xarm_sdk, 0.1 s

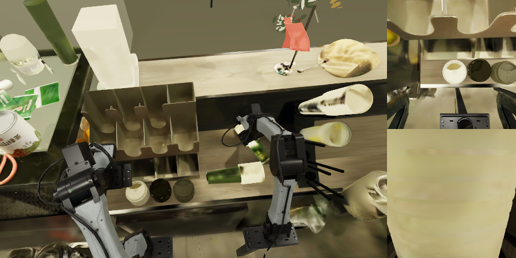R 452 -273 39, 26 -9 -96, 36 -92 18, 79. L 189 298 325, 49 2 -87, 1 -100 -2, 98. Camera -101 48 962, 57 -3 -82, -9 -100 -2
right.set_servo_cartesian([451.7, -272.6, 39.1, 169.4, -11.9, 23.4])
right.set_gripper_position(684)
left.set_servo_cartesian([189.3, 297.6, 325.1, -178.9, -29.5, -0.1])
left.set_gripper_position(850)

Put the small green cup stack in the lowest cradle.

right.set_servo_cartesian([454.7, -273.5, 73.4, 168.8, -14.0, 19.5])
right.set_gripper_position(492)
left.set_servo_cartesian([189.3, 297.6, 325.2, -178.9, -29.6, -0.1])
